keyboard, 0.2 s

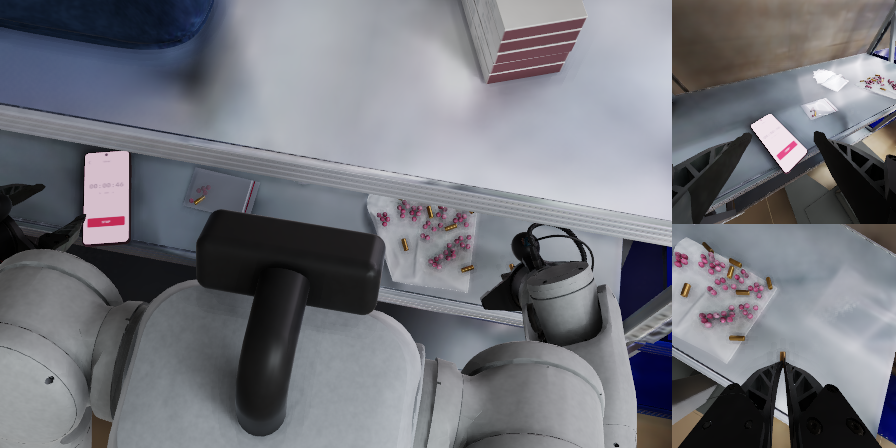R 269 1205 354, -4 90 44, 94 -11 31, 6. L -390 1093 422, 46 59 66, 82 0 -57, 82. Camera 1232, 0 94 34, 100 0 0

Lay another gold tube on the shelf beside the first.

R> d19 f3 s10 e5 l1 x4
